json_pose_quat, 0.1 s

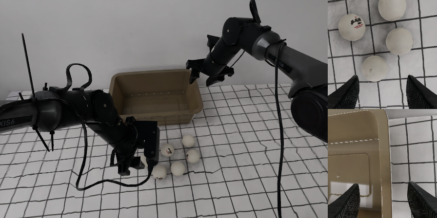R 535 -99 125, 33 28 -90, 6 -96 -28, 51. L 292 85 77, 10 -28 -96, -99 2 -11, 51. Camera 13 11 546, 69 2 -73, -1 -100 -3
{"right": {"position": [0.535, -0.099, 0.125], "rotation": [0.142, -0.975, -0.004, -0.168], "gripper": 0.051}, "left": {"position": [0.292, 0.085, 0.077], "rotation": [0.060, 0.685, -0.713, 0.137], "gripper": 0.051}}

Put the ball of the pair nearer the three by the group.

{"left": {"position": [0.306, 0.099, 0.080], "rotation": [0.083, 0.663, -0.732, 0.133]}}
